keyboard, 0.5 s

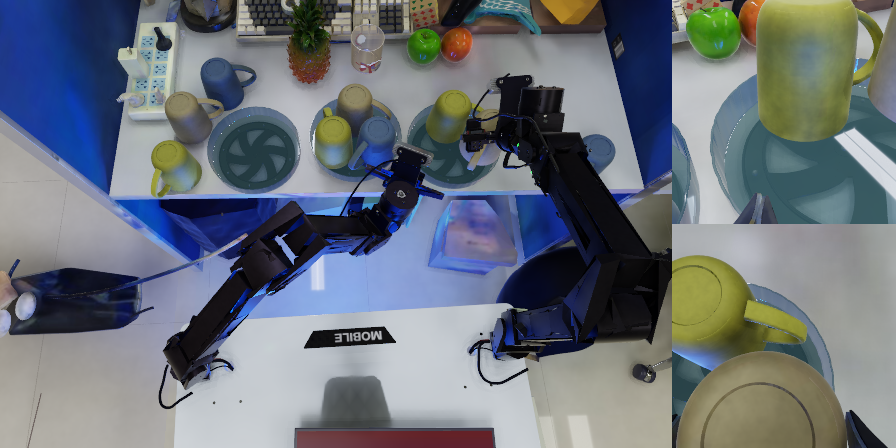R 307 781 468, -7 75 65, 99 -1 12, 77. L 167 872 444, 40 25 88, 91 -3 -41, 0. Camera 925, 0 95 32, 100 0 0

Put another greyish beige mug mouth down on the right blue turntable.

R> x12
